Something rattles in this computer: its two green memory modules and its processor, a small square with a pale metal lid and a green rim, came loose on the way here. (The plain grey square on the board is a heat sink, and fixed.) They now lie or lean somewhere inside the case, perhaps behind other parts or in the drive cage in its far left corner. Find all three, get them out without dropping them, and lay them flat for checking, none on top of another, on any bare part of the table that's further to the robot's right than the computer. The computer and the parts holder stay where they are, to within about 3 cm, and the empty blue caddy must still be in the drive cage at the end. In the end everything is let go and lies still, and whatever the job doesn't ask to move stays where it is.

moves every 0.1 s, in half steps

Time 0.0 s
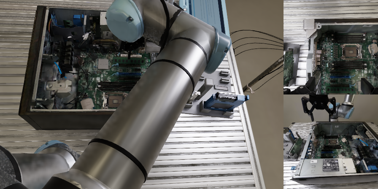C566 R523659349500600493400500499087

R494502510504516500460
R488502520508530500460
R488504520508528500460
R490502518506526498471
R490502518506526498487
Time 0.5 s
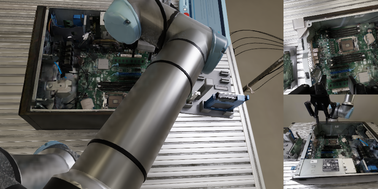C566 R521659352499600497401500514046

R488502520506530498495
R490504520506526500500
R490504518506524500500
R490504518506524500500
R492504514506522500500
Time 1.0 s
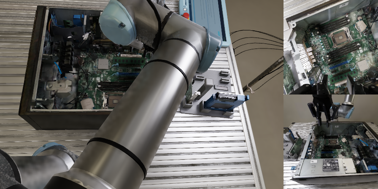C566 R519660357500600502407499537040

R494502512506520500500
R494504510504516500500
R492502512504516500500
R494502512504514498500
R496502510504514500500
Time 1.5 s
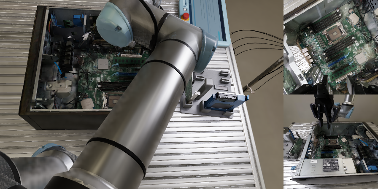C566 R518660359501600506413498548040

R496502508502512500500
R496502506502508500500
R496502506502508500500
R498500506502508500500
R498500506502508500500
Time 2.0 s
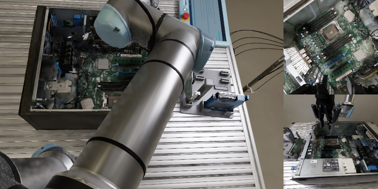C566 R517661361501600507416497555040

R498500506502506498500
R498500506502506498500
R496502504502508500500
R496502506502508500500
R496502506502508500500
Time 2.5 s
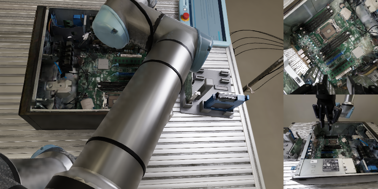C566 R516661362502600509420497559040

R498500506502508500500
R498502504502508500500
R498502504502506500500
R498502506502506500500
R500500504
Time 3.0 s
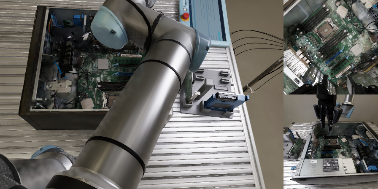C566 R516661363503599510423496563040

hold
hold
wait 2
R502508504500504500500
R510526516502514498500
R522552530504526498500
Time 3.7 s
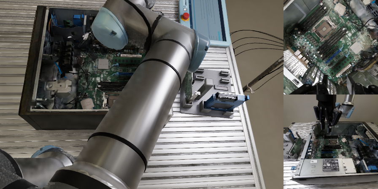C566 R517664365504599511426496568040

R532576540506538496500
R536596544510548496500
R538608544512556496500
R538616540514560498500
R536616534514560498500
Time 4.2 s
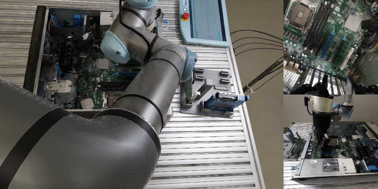C566 R524683374511598516454491588040

R530610524516558498500
R524598514516554500500
R518582506514546500500
R514564502510536500500
R508540500506522500500
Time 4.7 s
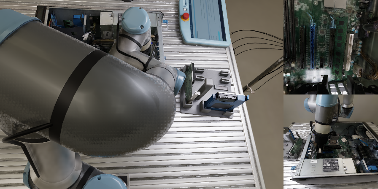C566 R530705377520596521493480598040

R502518500502510500500
R500504500
hold
hold
hold
R482508502496498508500
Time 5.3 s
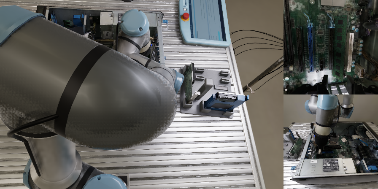C566 R529706377520596521496480598040

R436520502486496524500
R394526501476496538500
R398518497478498534500
R444508496488498518500
R484502498496500506500
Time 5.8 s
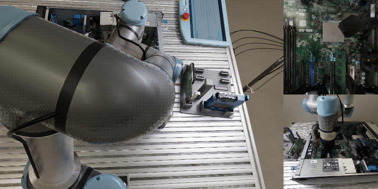C566 R513710377500600509497491600040

hold
hold
hold
hold
R500498500500500500460
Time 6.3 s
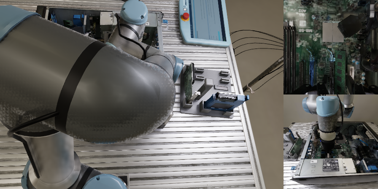C566 R513710377499600508497492600040

R500498500500500500460
R500496500500500500461
R500494500502500500478
R500494500502500500494
hold
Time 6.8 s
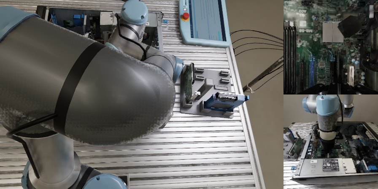C566 R513710377499600509497491600003

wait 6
R500494500
R500488500
R500480500
R500476502
R498470490496500500497
